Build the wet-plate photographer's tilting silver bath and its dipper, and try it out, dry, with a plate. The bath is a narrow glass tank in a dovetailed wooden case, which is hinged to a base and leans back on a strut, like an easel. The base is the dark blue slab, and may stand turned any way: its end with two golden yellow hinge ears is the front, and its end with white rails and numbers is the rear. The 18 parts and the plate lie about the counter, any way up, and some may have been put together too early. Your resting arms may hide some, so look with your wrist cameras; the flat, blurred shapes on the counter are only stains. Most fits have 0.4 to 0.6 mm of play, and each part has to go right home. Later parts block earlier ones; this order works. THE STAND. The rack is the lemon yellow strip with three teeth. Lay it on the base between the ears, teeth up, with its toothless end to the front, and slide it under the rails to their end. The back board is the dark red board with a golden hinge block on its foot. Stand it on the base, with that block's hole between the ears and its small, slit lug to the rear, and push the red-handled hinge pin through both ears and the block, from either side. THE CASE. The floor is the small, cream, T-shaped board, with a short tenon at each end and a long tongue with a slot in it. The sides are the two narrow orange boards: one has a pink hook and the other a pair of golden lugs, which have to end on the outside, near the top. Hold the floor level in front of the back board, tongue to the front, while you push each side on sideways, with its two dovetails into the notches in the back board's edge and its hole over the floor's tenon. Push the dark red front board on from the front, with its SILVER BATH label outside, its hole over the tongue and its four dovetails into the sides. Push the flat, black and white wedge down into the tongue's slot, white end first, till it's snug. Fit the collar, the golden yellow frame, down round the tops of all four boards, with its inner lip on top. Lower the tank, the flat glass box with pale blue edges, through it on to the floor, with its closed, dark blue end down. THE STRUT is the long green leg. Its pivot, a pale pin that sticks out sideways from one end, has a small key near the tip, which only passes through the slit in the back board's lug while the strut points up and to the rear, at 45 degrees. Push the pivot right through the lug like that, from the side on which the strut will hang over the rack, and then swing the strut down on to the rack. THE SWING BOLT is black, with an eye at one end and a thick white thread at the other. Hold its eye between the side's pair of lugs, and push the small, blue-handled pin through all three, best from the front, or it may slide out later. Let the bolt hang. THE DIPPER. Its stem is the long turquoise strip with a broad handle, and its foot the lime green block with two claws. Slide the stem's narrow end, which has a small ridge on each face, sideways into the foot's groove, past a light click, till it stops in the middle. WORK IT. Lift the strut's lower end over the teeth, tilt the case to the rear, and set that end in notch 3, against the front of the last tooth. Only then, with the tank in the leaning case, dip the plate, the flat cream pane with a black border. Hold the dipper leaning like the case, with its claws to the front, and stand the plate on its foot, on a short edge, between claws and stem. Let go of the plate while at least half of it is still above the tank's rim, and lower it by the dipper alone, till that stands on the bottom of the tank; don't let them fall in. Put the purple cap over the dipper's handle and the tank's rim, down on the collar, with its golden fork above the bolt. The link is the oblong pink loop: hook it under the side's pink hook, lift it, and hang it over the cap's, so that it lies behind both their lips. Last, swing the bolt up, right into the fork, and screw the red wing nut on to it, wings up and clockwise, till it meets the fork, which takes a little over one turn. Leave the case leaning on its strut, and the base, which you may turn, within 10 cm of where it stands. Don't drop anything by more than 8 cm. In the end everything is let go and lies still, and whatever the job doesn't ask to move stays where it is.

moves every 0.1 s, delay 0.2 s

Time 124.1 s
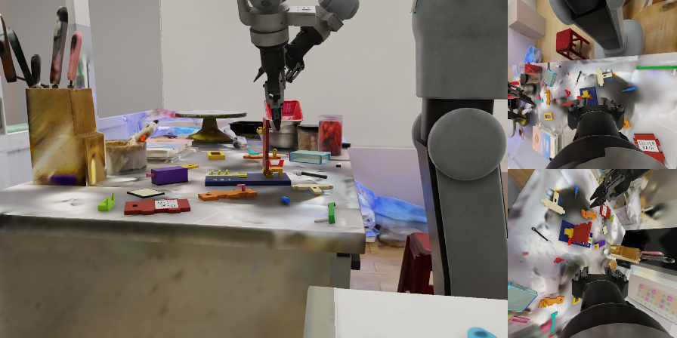C510 R500503568432573489432432472048e577367605 L510525512513591539492540409043e530421404

R504505532509494501500e507501508 L506517504491497494500
R503507534510492501500 L507520505489497493500
R502506530509494500500 L507518505491498494500
R502507531510494500500 L505518504491497494500
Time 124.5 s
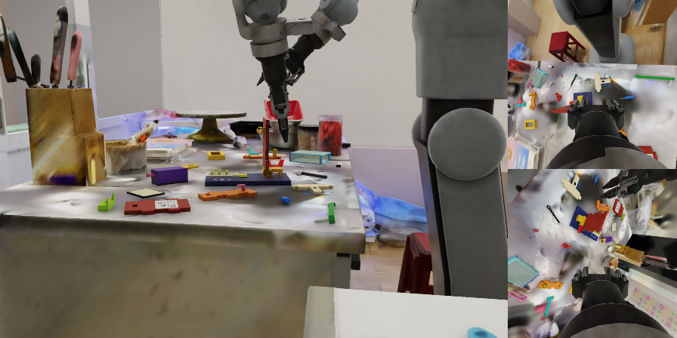C510 R503507583433574492438438452048e579366605 L515534515523594525499525403043e521419419

R502510533511492501500e497505506 L507521503489496493500
R503510529509494500500e498507511 L506517504490498495500
R503512528509494500500 L504517503490498496500
R502514531511491500500 L505520504488496495500
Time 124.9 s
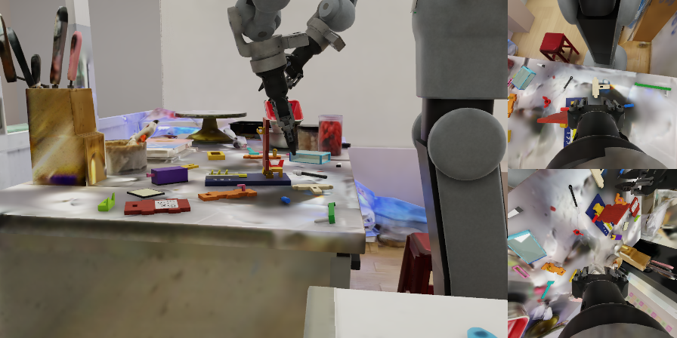C510 R504510593433574495443445439048e577367604 L519540516530595513504513401043e515421431

R503513528509494500500 L504518503490497495500
R501514527509494500500e489510506 L499508501496499498500
R502518528511491500500e486514508 L496502500
R502515526509494500500
